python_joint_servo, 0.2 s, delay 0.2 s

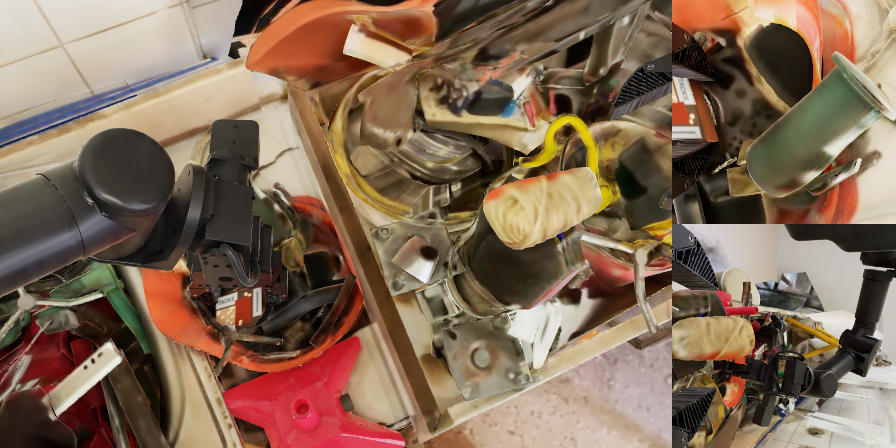R joints -41 -83 56 -89 -69 -20 87, 355 -290 290, -13 96 -26, 99 13 0, 84. L joints -82 28 -106 -86 154 38 68, 392 84 21, -3 7 -100, -22 -97 -6, 55. Camera 156 22 792, 36 -8 -93, -22 -97 0
right.servo_j([-0.711, -1.447, 0.970, -1.553, -1.201, -0.343, 1.524])
right.gripper.move(0.084)
left.servo_j([-1.425, 0.486, -1.845, -1.509, 2.689, 0.655, 1.179])
left.gripper.move(0.055)

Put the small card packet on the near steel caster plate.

left.servo_j([-1.549, 0.544, -1.796, -1.620, 2.788, 0.728, 1.258])
left.gripper.move(0.014)
